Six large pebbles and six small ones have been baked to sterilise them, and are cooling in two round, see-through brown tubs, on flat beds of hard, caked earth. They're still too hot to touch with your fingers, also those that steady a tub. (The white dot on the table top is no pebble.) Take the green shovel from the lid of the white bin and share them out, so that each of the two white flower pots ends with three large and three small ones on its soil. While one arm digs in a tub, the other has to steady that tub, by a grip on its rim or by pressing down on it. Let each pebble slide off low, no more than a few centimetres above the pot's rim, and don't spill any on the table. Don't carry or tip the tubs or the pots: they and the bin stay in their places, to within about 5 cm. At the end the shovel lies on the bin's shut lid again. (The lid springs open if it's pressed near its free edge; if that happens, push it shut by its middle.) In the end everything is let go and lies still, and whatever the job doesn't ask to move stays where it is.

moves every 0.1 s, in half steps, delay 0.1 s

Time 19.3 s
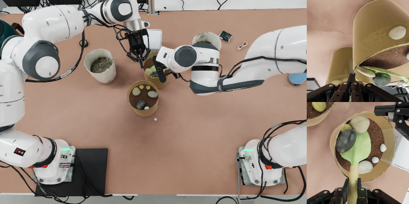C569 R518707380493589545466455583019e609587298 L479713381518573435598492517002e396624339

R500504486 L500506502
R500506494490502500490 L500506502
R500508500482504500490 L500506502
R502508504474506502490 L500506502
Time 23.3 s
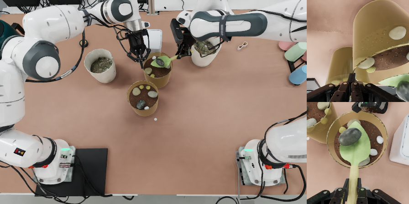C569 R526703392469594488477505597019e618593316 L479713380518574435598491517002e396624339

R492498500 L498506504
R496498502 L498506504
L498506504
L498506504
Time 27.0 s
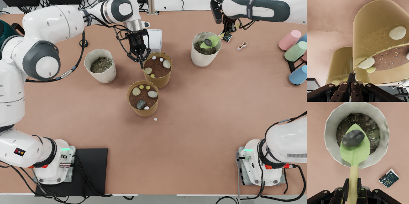C569 R590698424514599499485503599019e625594319 L479713380518574435598491517002e396624339

R504456508506504470490 L498506504
R516446512504510484490 L498506504
R508432496498526496490 L498506504
R494422478494540502490 L498506504
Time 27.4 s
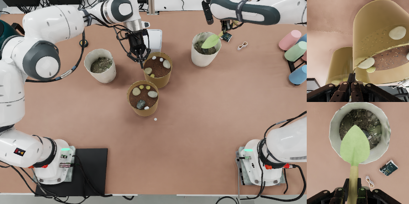C569 R588691422529596500489504599019e620594318 L479713380518574435598491517002e396624339

R440442436488564512490 L498506504
R394466406486580518490 L498506504
R364492386486588522490 L498506504
R354508378486588522490 L498506504
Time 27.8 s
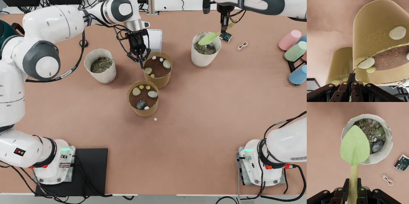C569 R579682412519597485522511597019e619594318 L479713380518574435598491517002e396624339

R356514378488586522490 L498506504
R362520376492586522490 L498506504
R364524378496584522490 L498506504
R368526378498582520490 L498506504
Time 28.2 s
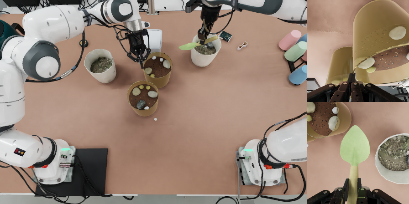C569 R552683395494596473559525577019e617593314 L479713380518574435598491517002e396624339

R368534380502580518490 L498506504
R370540384504580518490 L498506504
R370548392506576516490 L498506504
R374552398508574516490 L498506504
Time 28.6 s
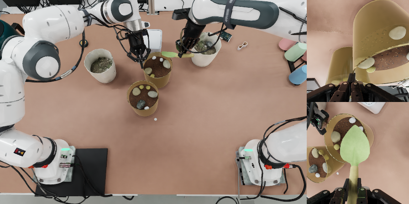C569 R525686379471593476580537547019e615588304 L479713380518574435598491517002e396624339

R404546420508562512490 L498506504
R434538442508550508490 L498506504
R478524470506532502490 L498506504
R506514492506518500490 L498506504
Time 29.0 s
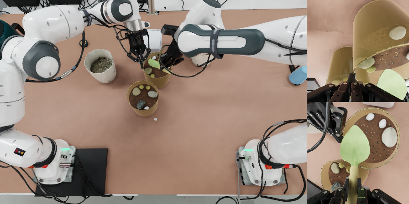C569 R505692366458590488587544523019e612586297 L479713380518574435598491517002e396624339

R522506504506510498490 L498506504
R526504508506508498490 L498506504
R526504506506506498490 L498506504
R526504504506506498490 L498506504
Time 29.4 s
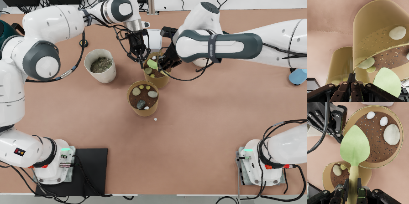C569 R504693365457590490588544519019e612586296 L479713380518574435598491517002e396624339

R524504500504504498490 L498506504
R518502498 L498506504
R508500496 L498506504
L498506504
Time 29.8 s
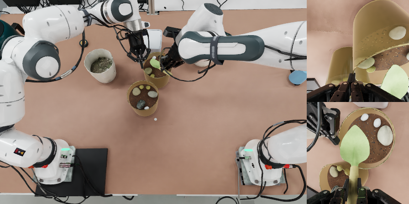C569 R507693366458590492589543518019e612585294 L479713380518574435598491517002e396624339

R496500498 L498506504
R494500500 L498506504
R496502502 L498506504
R496502502 L498506504
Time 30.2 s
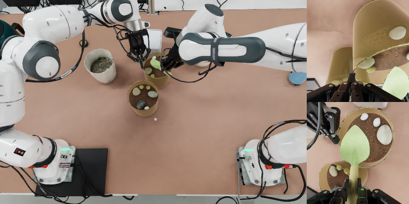C569 R508693365458590493589543518019e612585293 L479713380518574435598491517002e396624339

R496502502 L498506504
R496502502 L498506504
R496502502 L498506504
R496502502 L498506504
R496502502 L498506504
R500514500506500506490 L498506504
R506528498510500510490 L498506504
R508552498510500508490 L498506504
R514568494508500502490 L498506504
R510562496502498500490 L498506504
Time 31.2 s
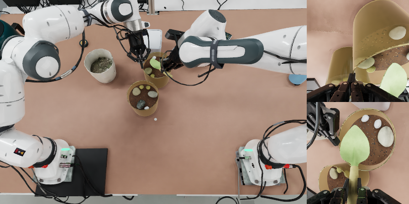C569 R508697366454589496587546519019e612585293 L479713380518574435598491517002e396624339

R502552496 L498506504
R496540500496496500490 L498506504
R494532502494496500490 L498506504
R498522508494496498490 L498506504
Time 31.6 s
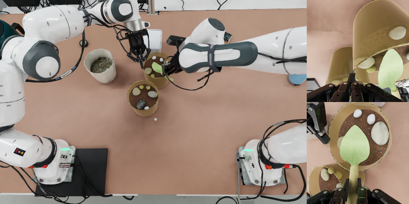C569 R509704365454589496587545519019e612586296 L479713380518574435598491517002e396624339

R502514516496494500490 L498506504
R510508524496494498490 L498506504
R518508530496494498490 L498506504
R522506532494494498490 L498506504
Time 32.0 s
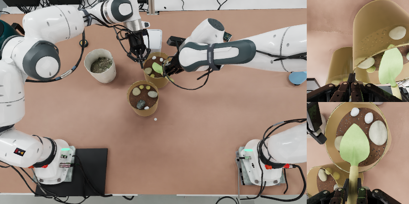C569 R510706366454589494587546519019e612586298 L479713380518574435598491517002e396624339

R524506532496494498490 L498506504
R522506532496494498490 L498506504
R522506530496494498490 L498506504
R522504530496494498490 L498506504
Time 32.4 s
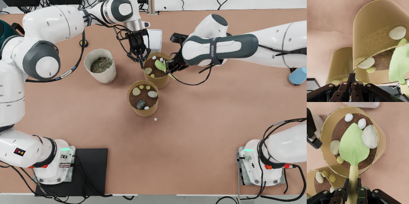C569 R514706370454589492587546518019e612587300 L479713380518574435598491517002e396624339

R522504532496494496490 L498506504
R522504534496494496490 L498506504
R522504536496494496490 L498506504
R516506530498494496490 L498506504
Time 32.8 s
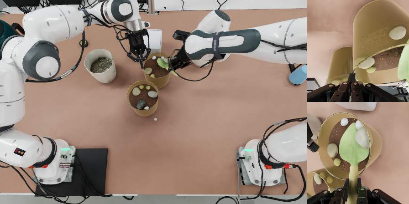C569 R517706373454588491587547518019e613587301 L479713380518574435598491517002e396624339

R512508522498494496490 L498506504
R508508516500494496490 L498506504
R506508510500494496490 L498506504
R506508510500494496490 L498506504
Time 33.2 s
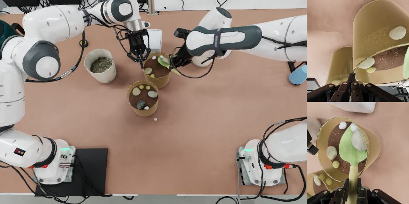C569 R518706375454588490586547518019e613588303 L479713380518574435598491517002e396624339

R506508510500494496490 L498506504
R504508508500496496490 L498506504
R502508506 L498506504
R500506502504498492490 L498506504
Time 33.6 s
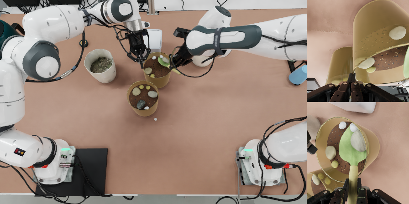C569 R518706376455589489586546520019e613588303 L479713380518574435598491517002e396624339

R498504500510496486490 L498506504
R496502496514496482490 L498506504
R494498494516498480490 L498506504
R494496492518498482490 L498506504
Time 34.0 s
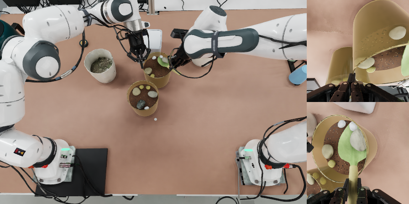C569 R518707376462592491588539526019e612588304 L479713380518574435598491517002e396624339

R496494492518498482490 L498506504
R496492490518498482490 L498506504
R496490490518498480490 L498506504
R496488490518498480490 L498506504
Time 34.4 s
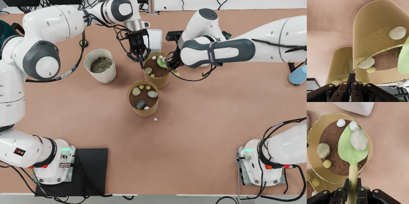C569 R518708375472596497591527532019e611588303 L479713380518574435598491517002e396624339

R496486492516498480490 L498506504
R496486492516498480490 L498506504
R496486492514498478490 L498506504
R494486492514498478490 L498506504
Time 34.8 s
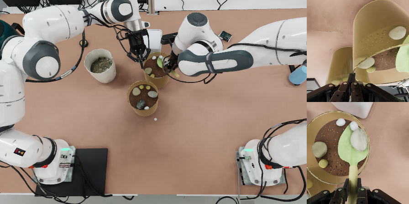C569 R517709375483598505592514537019e609588302 L479713380518574435598491517002e396624339

R494488492514498478490 L498506504
R494490492514498478490 L498506504
R494492492514496478490 L498506504
R492490488512498484490 L498506504
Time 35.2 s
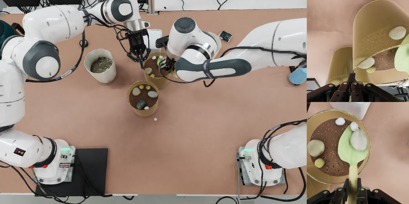C569 R517709374495599512592500540019e607589302 L479713380518574435598491517002e396624339

R488486484512500490490 L498506504
R482484474514500494490 L498506504
R478482464516498494490 L498506504
R474482452520498496490 L498506504
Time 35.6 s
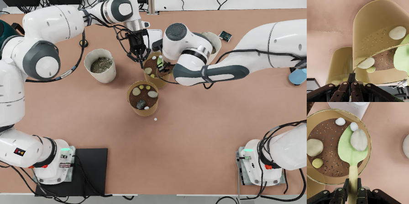C569 R516709374501598519591491541019e605590302 L479713380518574435598491517002e396624339

R474482444524500498490 L498506504
R482484444530500504490 L498506504
R492486444534500512490 L498506504
R502474450530500522490 L498506504
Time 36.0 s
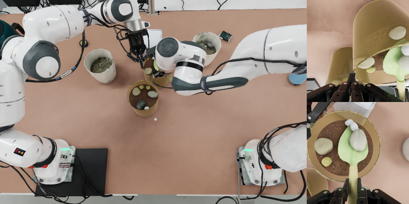C569 R511709369502595530590485541019e604589300 L479713380518574435598491517002e396624339

R512460452524502528490 L498506504
R518450460516502526490 L498506504
R522446466512502522490 L498506504
R522454472508502516490 L498506504
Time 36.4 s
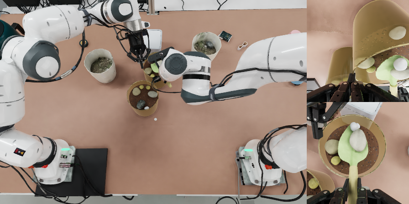C569 R509708366492592539591491539019e606587295 L479713380518574435598491517002e396624339

R518464474506502510490 L498506504
R516474476504502506490 L498506504
R512480476502502506490 L498506504
R510482478502502506490 L498506504
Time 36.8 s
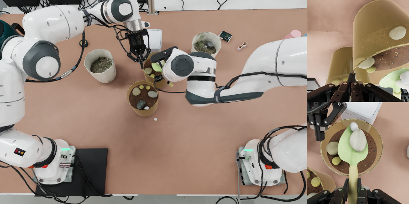C569 R510705365489591541592493539019e608585292 L479713380518574435598491517002e396624339

R510482478502502506490 L498506504
R512482480 L498506504
R512482484 L498506504
R508484488 L498506504
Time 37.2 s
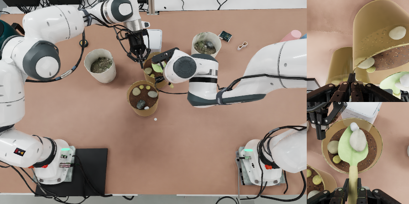C569 R511704363487590541592495539019e609585290 L479713380518574435598491517002e396624339

R502490492 L498506504
R496496496 L498506504
R494504498 L498506504
R494506500 L498506504
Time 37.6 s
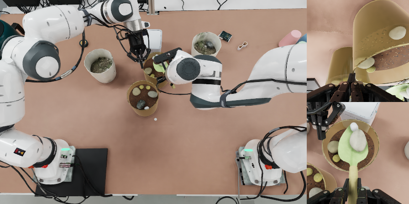C569 R512702362487590543592495538019e611584286 L479713380518574435598491517002e396624339

R494506502 L498506504
R494506502 L498506504
R494506502 L498506504
R494506504 L498506504
R494506504 L498506504
R494506504 L498506504
R494504504 L498506504
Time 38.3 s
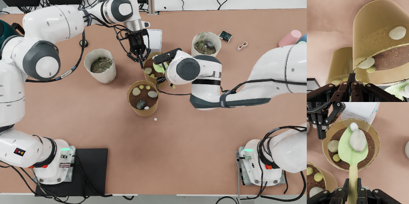C569 R512702362487590542592496538019e611584287 L479713380518574435598491517002e396624339

R494500506 L498506504
R494498506 L498506504
R496498504 L498506504
L498506504
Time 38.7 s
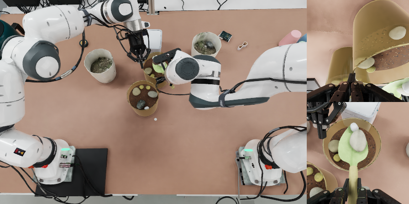C569 R511703362487590542592496539019e610584288 L479713380518574435598491517002e396624339

L498506504
L498506504
L498506504
L498506504
R510500504 L498506504502498500525
R518502508504502500490 L498506504502498500525
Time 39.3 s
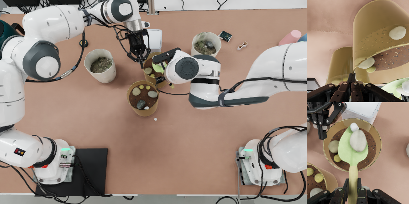C569 R511703362487590542592496539019e610584288 L479713380518574435598491517002e396624339

R542506520508506502490 L498506504502498500525
R562510528512508504490 L504496496500498500511
R596514544516514506490 L506484492
R622514552518518508490 L506480492
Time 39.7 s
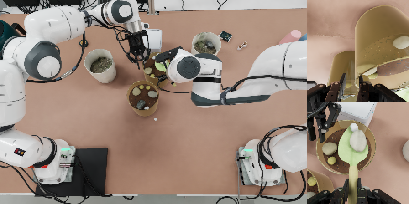C569 R515704366488589544593495536019e611584288 L478716382517574435598492517027e396625339

R644506558516520506490 L504458492
R654496560514522506490 L500440494
R656488558510522506490 L494414492502504498500
R654484558508522506490 L490396488504508498500
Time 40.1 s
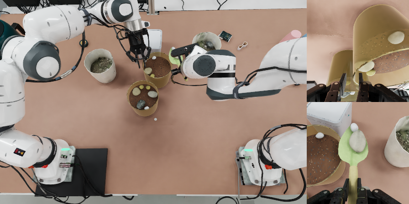C569 R534708378492587549596494526019e614583289 L479712382517575437598491516027e396623338

R646486552508520504490 L486408486522530494500
R638490548506518502490 L484430484538552490500
R626492542500516502490 L482456482552570488500
R614494536494514502490 L484476478560578486500
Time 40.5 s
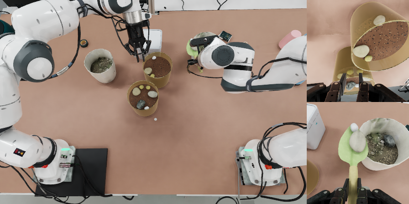C569 R555708389498586551599494514019e618583287 L478700383511582445599486499027e396616333

R582484520482510502490 L486488482560580482500
R546478500476506504490 L480496480542558488500
R522468488464502504490 L474498486540558486500
R506456486452500502490 L480502500542562478500
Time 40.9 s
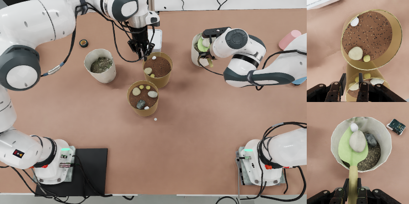C569 R568708395500591541600496509019e620583288 L481697383504595468590482459027e395605323

R498446492444500502490 L494504508548572468500
R492442508442500502490 L504504512546578460500
R490446524440502502490 L508504514544580456500
R488460542438502498490 L516506522538578452500
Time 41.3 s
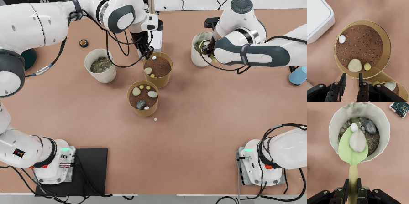C569 R569700392500599513600498510019e620583290 L485697388514598488564482426027e391598317

R486470558436502496490 L528508528532578448500
R486484564444502496490 L542512538522574444500
R486494566454502496490 L556514546516574442500
R492504552470502496490 L574516556508572438500
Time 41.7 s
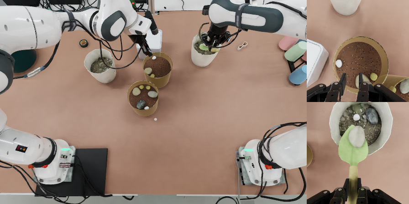C569 R568693396502598482599500510019e615588304 L490697393537593495523486404027e385596317

R494506536484504498490 L594518566502572436500
R498502520494504498490 L600524570496566438500
R502496508 L600528568492560440500
R506492502 L578532550490540454500
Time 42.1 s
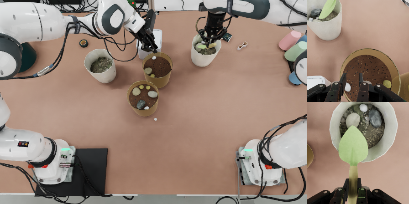C569 R566695401503596472599500510019e612594315 L499701401555582482481491402027e382607331

R506492502 L556534532490522468500
R506494502 L534516516492510480500
R506498500 L520496502494504490500
L512482496496502494500
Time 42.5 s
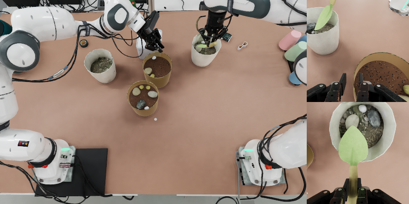C569 R567694401503596472600500510019e612594315 L506708406563572472468492406027e383622342

L508478494496502496500
R498500496 L504482494
L502486494
L500488496
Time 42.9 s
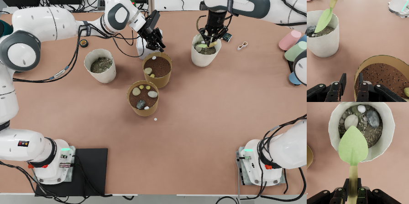C569 R567694402503596472600500509019e611594315 L507707406564571472467492406027e383623343

L500492498
L500496498
hold
hold
